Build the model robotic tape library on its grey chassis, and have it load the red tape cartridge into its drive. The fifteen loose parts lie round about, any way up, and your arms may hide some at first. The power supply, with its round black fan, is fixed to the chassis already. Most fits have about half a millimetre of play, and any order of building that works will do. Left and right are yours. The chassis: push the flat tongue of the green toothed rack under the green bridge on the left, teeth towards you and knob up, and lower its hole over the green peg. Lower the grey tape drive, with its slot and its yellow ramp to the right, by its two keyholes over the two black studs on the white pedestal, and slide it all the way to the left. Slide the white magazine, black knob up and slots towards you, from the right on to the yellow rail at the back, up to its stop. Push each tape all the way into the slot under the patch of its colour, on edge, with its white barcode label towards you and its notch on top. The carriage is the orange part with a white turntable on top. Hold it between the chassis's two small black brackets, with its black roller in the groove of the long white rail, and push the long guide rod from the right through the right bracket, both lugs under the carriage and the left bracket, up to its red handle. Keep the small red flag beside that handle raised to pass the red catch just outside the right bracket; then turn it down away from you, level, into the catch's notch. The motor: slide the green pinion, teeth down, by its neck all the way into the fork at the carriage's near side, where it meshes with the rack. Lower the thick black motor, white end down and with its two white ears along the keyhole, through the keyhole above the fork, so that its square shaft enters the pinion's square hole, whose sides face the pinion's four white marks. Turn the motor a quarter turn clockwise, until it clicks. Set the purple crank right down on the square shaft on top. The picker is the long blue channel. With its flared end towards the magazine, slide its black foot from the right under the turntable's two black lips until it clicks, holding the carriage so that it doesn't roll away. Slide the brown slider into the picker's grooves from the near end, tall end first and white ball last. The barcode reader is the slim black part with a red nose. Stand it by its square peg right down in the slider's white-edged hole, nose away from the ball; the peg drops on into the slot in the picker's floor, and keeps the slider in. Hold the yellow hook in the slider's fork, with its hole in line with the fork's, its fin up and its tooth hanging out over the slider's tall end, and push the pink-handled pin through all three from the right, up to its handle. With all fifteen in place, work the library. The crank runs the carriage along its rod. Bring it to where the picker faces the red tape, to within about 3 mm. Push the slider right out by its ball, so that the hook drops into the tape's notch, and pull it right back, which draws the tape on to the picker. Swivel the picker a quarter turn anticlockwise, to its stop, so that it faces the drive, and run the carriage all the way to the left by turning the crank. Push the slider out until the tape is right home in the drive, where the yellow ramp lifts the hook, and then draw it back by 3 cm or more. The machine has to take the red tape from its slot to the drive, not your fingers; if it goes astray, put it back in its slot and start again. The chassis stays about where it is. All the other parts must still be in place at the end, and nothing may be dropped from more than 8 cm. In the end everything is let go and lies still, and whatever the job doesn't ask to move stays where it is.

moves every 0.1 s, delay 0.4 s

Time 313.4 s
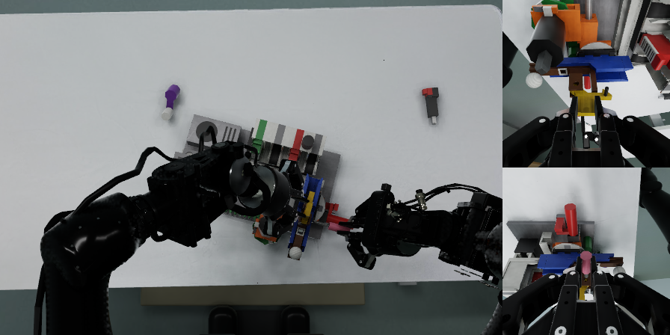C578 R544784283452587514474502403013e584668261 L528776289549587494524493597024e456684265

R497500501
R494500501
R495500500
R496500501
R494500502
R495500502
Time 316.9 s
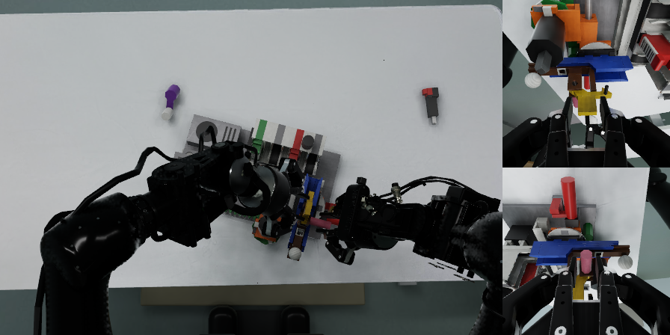C578 R536784285452587514474502403027e579668262 L528776290549587494523493597037e456683265

R511480497 L489480501
R513475497 L486475504
R513475497 L486475504
R507484499 L492484503
R501494500 L497494501
hold
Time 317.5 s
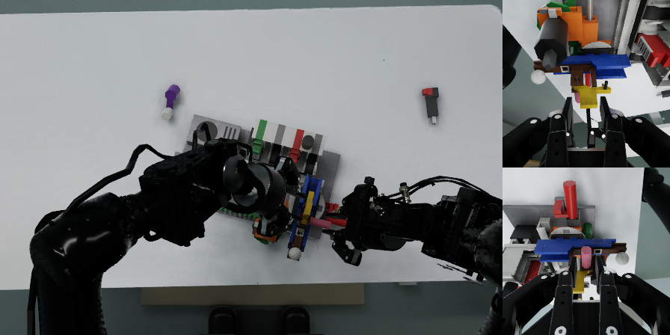C578 R539778284452587514474502403027e581664259 L524770290549587494524494597037e453680264

hold
hold
hold
hold
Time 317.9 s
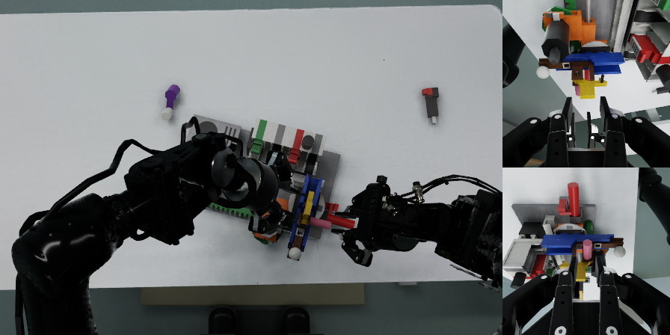C578 R541774284452587515474502403027e583660256 L522766290549587494524493597037e451677263

hold
R506503506500504501511 L489499499502502501500
R511505511501507501511 L478499498503503502500
R521510521503513502507 L460498497505505504500
R527513527504517503500 L448497495507507505500
R534516529503520503500 L441495495508507505500
R534517530503521504500 L439494495508507504500
